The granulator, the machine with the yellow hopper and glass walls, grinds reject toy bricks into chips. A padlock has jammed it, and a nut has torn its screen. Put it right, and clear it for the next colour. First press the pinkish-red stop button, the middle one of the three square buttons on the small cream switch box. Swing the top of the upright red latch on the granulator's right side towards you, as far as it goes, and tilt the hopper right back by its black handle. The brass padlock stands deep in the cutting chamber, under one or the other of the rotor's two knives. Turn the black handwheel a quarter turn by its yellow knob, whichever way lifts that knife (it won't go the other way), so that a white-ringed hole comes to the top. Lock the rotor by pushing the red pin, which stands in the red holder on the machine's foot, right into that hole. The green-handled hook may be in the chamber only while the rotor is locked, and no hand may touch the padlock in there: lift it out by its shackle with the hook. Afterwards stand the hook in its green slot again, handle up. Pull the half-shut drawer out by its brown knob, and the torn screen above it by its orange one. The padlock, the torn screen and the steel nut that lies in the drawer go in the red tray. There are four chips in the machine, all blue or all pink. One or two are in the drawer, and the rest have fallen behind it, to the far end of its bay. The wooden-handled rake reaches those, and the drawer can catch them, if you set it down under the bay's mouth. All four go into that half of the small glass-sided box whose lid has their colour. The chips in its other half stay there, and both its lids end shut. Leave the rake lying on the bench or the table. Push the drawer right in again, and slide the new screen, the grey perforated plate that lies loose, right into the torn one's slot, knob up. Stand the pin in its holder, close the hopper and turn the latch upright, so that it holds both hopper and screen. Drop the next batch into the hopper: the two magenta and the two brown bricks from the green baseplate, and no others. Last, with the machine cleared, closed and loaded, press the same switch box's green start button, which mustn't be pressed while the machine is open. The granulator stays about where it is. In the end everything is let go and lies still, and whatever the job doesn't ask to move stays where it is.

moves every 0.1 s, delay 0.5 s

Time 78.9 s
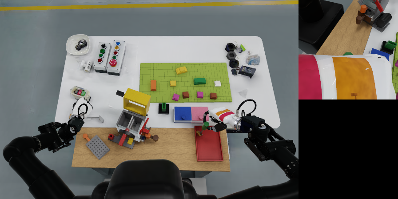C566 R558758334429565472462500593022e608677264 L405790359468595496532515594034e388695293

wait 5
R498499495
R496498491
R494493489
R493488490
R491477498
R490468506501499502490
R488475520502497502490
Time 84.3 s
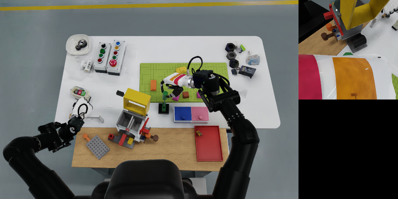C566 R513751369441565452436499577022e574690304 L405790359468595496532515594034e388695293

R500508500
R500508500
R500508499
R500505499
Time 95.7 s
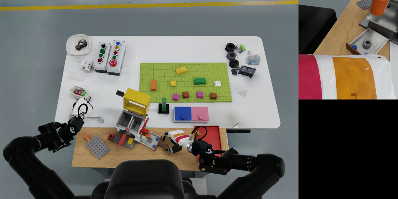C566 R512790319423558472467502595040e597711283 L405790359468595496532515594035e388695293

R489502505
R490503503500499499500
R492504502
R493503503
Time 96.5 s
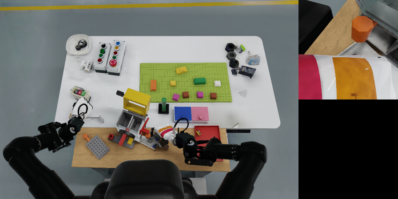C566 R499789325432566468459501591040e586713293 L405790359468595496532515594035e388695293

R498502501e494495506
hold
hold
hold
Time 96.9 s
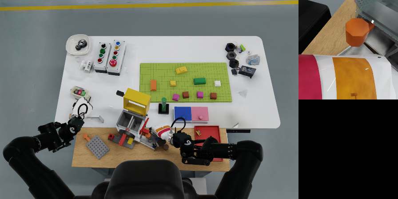C566 R496790325433567468458501591040e584714295 L405790359468595496532515594035e388695293

hold
R499505502
R499509502500499499500
R499510501
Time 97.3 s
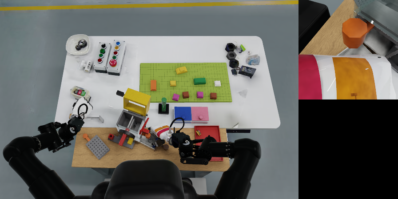C566 R496791326433567469459501591040e582713296 L405790359468595496532515594035e388695293

R499508500
R500507501
R500507501
R500507501
R499507501
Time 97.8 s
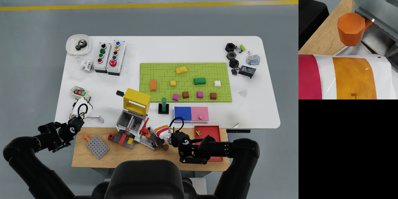C566 R495793326433567468458501591040e581714296 L405790359468595496532515594035e388695293

R500505500500499500470
R500502499500499500470
R501501500500500500490e498497502
R501501500500500500493
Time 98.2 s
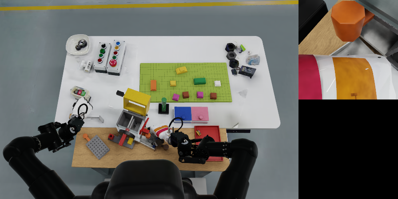C566 R495795327434568468458501591040e580715297 L405790359468595496532515594035e388695293

R501501500500500500493
R501501500500500500493
hold
hold
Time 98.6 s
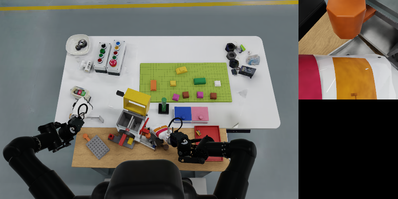C566 R495797327433567468457501590021e579716297 L405790359468595496532515594035e388695293

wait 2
R504488498
R507476496
R516473495
R526478494
R530483494500501500490
R531487495500503500490
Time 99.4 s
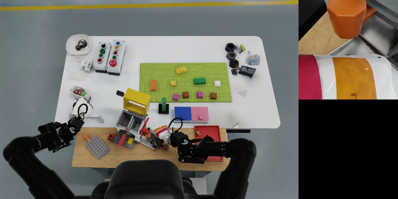C566 R495796327434567467457501590021e580714297 L405790359468595496532515594035e388695293

R533490495500505500490
R534493495501506500490
R534496496501508501490
R535498497500509501490
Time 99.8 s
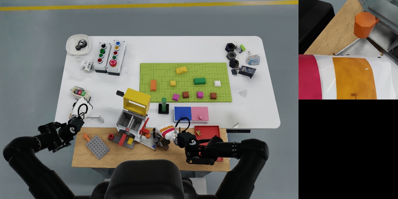C566 R503788324434567467457502590021e588708294 L405790359468595496532515594035e388695293

R535499497500510500490
R535499498500510500490
R536500497500510501490
R535500498500510501490
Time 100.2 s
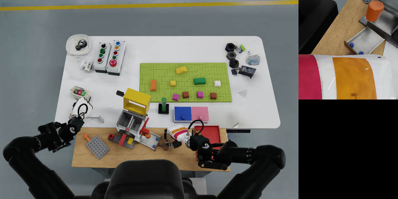C566 R516785322432568473464502593021e597702287 L405790359468595496532515594035e388695293

R535500498500510500490
R535500498500510500490
R535500498500510500490
R535503498500510500490
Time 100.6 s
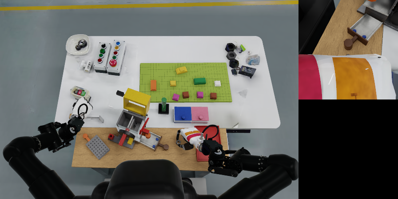C566 R531785321428567482477502597021e604698278 L405790359468595496532515594035e388695293

R533505499501509500490e507499480
R529506499501508500490e506501483
R517504499500505500490
R506508500
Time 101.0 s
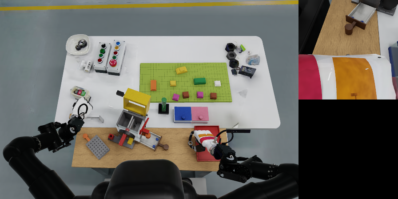C566 R545786320426567492491502600021e608695270 L405790359468595496532515594035e388695293

R500511501
R499513500
R499511500
R499508501e500512496
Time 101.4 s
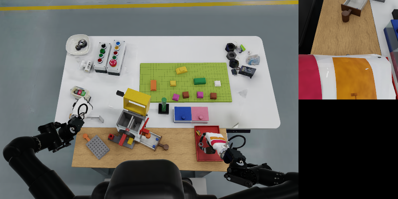C566 R557788319426568501503502600021e610694264 L405790359468595496532515594035e388695293

R498504501e501510494
R499504500
R498505500
R498506501
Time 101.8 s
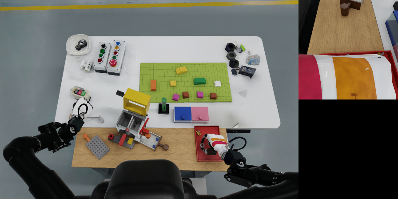C566 R559792319426568502504502600021e610696264 L405790359468595496532515594035e388695293

R497506502
R498504501
R497501501e501506495
R498501500e501505495
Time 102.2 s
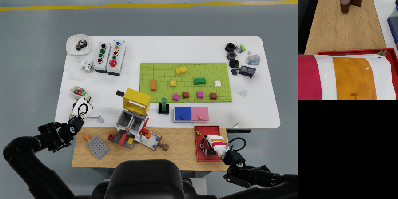C566 R559795319426568501504502600021e610700263 L405790359468595496532515594035e388695293

R499501499
hold
hold
hold
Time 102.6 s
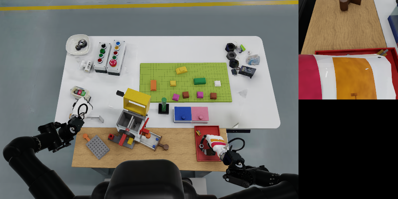C566 R559797319426568502504501600021e610701263 L405790359468595496532515594035e388695293

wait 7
R499501499500501500523
R499501499500501500523
R499501499500500500514
R498498501501500501505
R499499501
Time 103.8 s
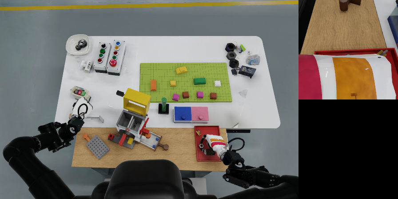C566 R558797319426567502504501600021e610702262 L405790359468595496532515594035e388695293

hold
hold
R499486500
R498472500
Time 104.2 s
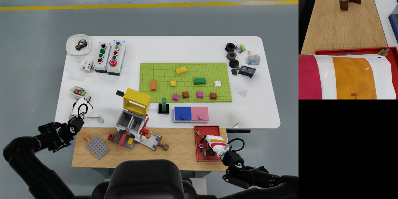C566 R559797319426568502504502600034e610702262 L405790359468595496532515594035e388695293

R482467501501496503500
R466469500502493505500
R461477500501493506505
R464483502500494506505
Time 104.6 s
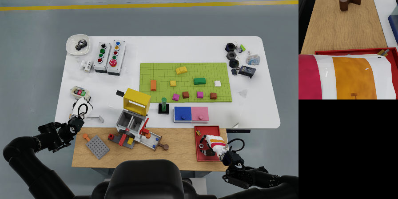C566 R558796319426567502505501600034e610702262 L405790359468595496532515594035e388695293

R465486502500494506500
R464487504500495507500e496512508
R464489506499495507500e495515510
R464490506498496507500
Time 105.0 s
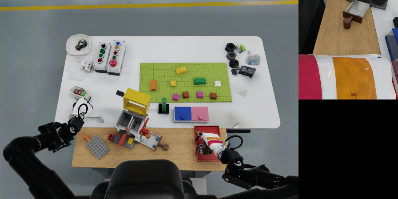C566 R549785319423564499499501600035e611697261 L405790359468595496532515594035e388695293

R465491507498496507505
R464491508499495507505
R464491508499495507500
R464490508499495507500
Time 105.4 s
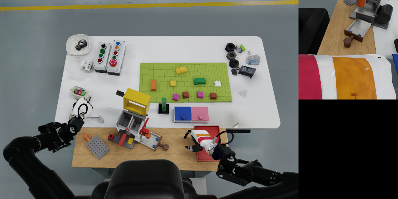C566 R535780320418557492491500600036e609700265 L405790359468595496532515594035e388695293

R464490509500495507500
R464491509500496507500
R466493507499496506500
R471494505499497504500
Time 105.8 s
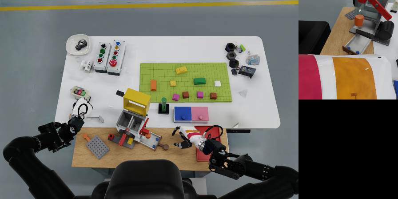C566 R521776323413548486485502599037e606706271 L405790359468595496532515594035e388695293

R476495504499498503500
R481497503499498503500
R488498502
R491500500
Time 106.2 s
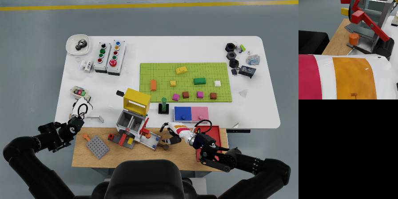C566 R507773326410539480479502598037e601711278 L405790359468595496532515594035e388695293

R491501499
R491501498
R493501498e496507500
R493501498
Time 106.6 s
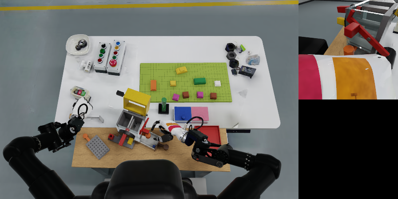C566 R498771327409535477476502597037e597714282 L405790359468595496532515594035e388695293

R493501498
R493501498
R495501499
R498501499
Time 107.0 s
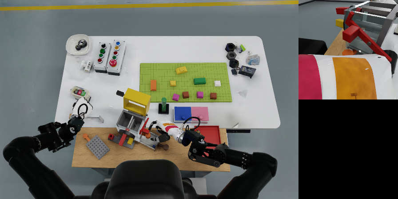C566 R495772327409535477476502597037e595716284 L405790359468595496532515594035e388695293

hold
hold
hold
R500500501500500500471
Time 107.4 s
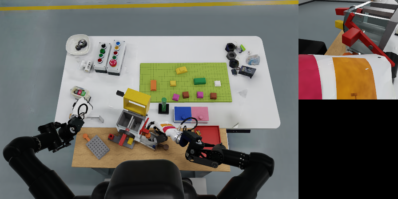C566 R492772326409535476476502597037e593718284 L405790359468595496532515594035e388695293

R500500501500500500471
R500500500500500500485
R500500500500500500492
R500500500500500500492
R500500500500500500492
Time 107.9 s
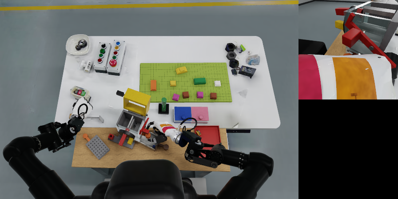C566 R492772326409535477476502597033e593718284 L405790359468595496532515594035e388695293

R510500497501499501490
R521500493
R531501490
R535501488
R523501492
R524501491
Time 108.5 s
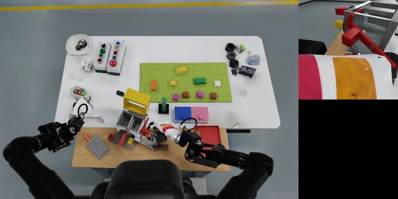C566 R493772326409534476475501597023e594718284 L405790359468595496532515594035e388695293

R530500489
R524501492
R524501491
R530501488
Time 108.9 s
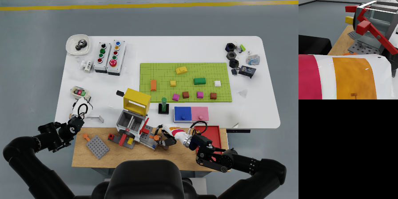C566 R503772322409534476475501597023e601713277 L405790359468595496532515594035e388695293

R523502492
R524502496499507499490
R531500497499512500490
R526501497499510499490
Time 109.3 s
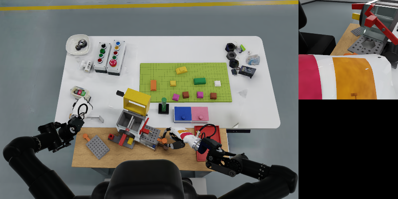C566 R512772319409534476475500597023e606708270 L405790359468595496532515594035e388695293

R526501498498512498490
R531499499498516499490
R537501498498519498490
R535501497499519498490
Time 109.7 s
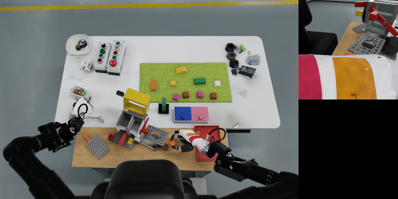C566 R522772316408534481480501598023e609703264 L405790359468595496532515594035e388695293

R533502496499519499490
R533502495498519500490e503494481
R533503494499519500490e502497480
R532504493500520500490
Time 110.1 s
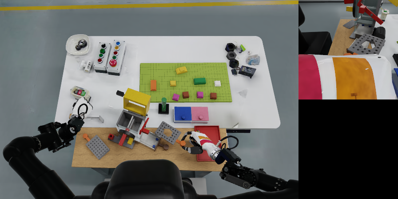C566 R534772316406535500501502600023e612698257 L405790359468595496532515594035e388695293

R529507491499520500490
R528509489499520501490
R526512488498520501490
R523513489498520501490
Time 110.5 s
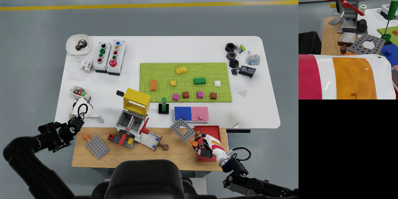C566 R548772316410536525528503596023e613695250 L405790359468595496532515594035e388695293

R519513491498520501490
R517513491497519501490
R510508494498512501490
R505508497500507501490e484519480
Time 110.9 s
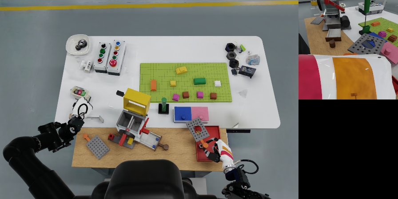C566 R560773314421536549553501585023e611702235 L405790359468595496532515594035e388695293

R503509499500505500490e482520481
R504512497499506501490
R503509498499504501490
R503507498499503500490
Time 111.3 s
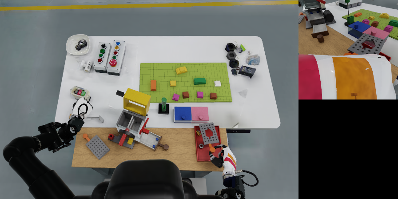C566 R567779310435539566572504569023e605713221 L405790359468595496532515594035e388695293

R503506499500503499490e482514484
R503506500e478516481
R504508498499504501490
R503505498499503500490
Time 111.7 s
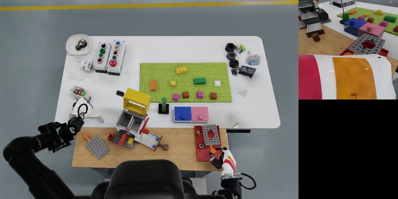C566 R568782310440538570577505564023e599720216 L405790359468595496532515594035e388695293

R501502499e489506492
Re491505493
hold
hold
